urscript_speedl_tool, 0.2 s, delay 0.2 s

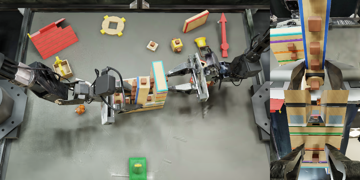R 101 738 333, -99 -1 -14, 14 1 -99, 35. L 11 718 269, 95 30 4, 3 3 -100, 31. Camera 839, 0 92 38, 100 0 0

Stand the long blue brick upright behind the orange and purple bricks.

speedl(in_tool([0.000, 0.000, 0.000, 0.00, 0.00, 0.00]), a=5) # right
rq_move(97) # right
speedl(in_tool([-0.011, -0.031, -0.006, 0.07, 0.05, -0.04]), a=5) # left
rq_move(255) # left
